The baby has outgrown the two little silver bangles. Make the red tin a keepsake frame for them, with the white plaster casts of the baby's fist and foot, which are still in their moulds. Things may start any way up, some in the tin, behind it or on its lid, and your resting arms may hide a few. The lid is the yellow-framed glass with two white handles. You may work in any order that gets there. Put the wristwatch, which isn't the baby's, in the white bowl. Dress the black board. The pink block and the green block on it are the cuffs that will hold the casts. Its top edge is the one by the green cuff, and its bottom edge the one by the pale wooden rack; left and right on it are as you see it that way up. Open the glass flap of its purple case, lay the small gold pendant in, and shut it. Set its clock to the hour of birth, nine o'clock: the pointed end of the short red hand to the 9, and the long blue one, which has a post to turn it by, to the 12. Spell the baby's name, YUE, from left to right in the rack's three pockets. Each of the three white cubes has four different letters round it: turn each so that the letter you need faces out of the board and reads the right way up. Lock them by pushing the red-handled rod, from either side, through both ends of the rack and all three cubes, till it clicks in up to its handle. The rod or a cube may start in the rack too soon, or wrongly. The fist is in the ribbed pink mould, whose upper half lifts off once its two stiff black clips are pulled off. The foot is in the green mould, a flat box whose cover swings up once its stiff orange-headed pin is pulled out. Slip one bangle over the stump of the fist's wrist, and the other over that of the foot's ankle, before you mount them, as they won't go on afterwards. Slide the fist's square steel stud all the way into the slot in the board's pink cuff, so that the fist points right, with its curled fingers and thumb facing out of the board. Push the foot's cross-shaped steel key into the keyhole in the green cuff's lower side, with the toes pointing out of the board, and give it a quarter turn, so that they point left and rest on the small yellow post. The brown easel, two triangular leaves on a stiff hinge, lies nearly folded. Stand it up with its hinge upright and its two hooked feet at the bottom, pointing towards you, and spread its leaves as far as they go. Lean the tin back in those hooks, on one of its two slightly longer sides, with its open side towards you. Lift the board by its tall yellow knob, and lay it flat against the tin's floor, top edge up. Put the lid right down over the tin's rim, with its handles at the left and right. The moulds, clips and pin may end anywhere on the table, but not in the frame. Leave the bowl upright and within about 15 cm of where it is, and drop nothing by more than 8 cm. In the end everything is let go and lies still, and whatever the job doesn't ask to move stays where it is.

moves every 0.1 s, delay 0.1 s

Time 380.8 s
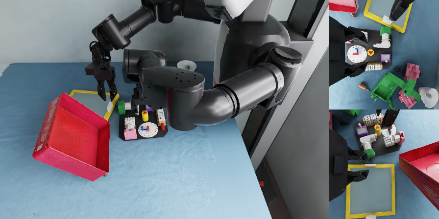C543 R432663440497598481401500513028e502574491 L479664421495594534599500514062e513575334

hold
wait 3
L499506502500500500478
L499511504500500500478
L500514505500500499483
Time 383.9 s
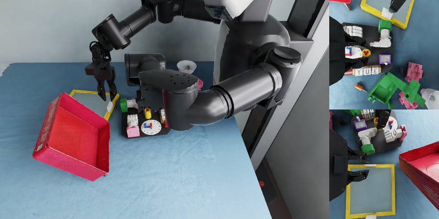C543 R432663439497598481401500513028e502574491 L482669424496594533599499515028e511578337

L498495503
L498495503
L498495503
L498495503
L498495503
L498495503
L498497502
L499498501
hold
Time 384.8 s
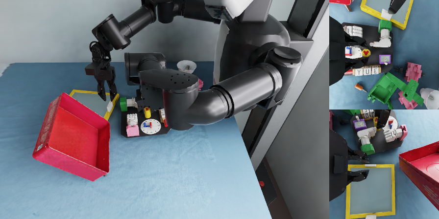C543 R432663439497598481401500513028e502574491 L481668424495594533599500515028e512578336

hold
L498495497500500503490
L497491492500499505490
L497489489499499505490
L498489489499500505490
L497489490499500506490
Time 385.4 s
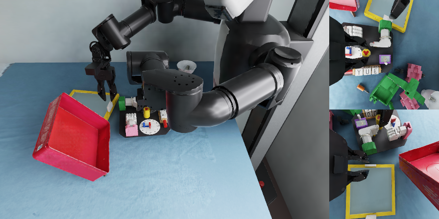C543 R432663439497598481401500513028e502574491 L480666421490594533599505516028e513577334

L497490489499500506490
L497490489499500505490
L498492492499500504490
L496492492499500504490
